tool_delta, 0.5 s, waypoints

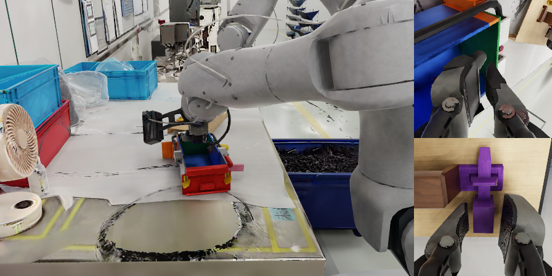R 22 368 1142, -25 96 10, 36 -1 93, 28. L -35 321 820, -14 67 73, -13 -75 65, 0. Camera 400, 0 38 93, 100 0 0

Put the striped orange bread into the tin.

R508535456498496513501 L500500500500500500500
